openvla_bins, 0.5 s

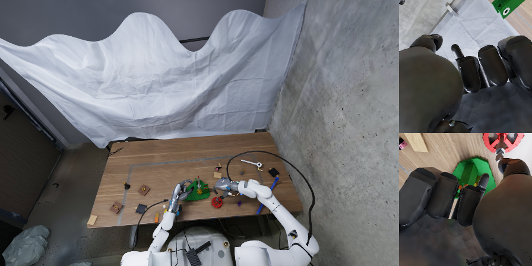R 128 412 1224, 4 67 74, 63 56 -54, 21, tips -67 -150 218, -67 -180 219, -31 -144 124, -10 -148 121, 4 -150 111. L -47 347 1230, 94 -28 22, -35 -66 67, 18, tips -48 146 224, -46 173 224, -23 143 133, -4 147 129, 11 154 117. Camera 1311, -3 -66 -75

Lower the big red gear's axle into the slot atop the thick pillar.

122 143 139 128 128 128 62 128 128 128 128 128 128 128 128 128 128 128 128 128 128 128 128 128 128 128 128 128 55 128 128 128 128 128 128 128 128 128 128 128 128 128 128 128
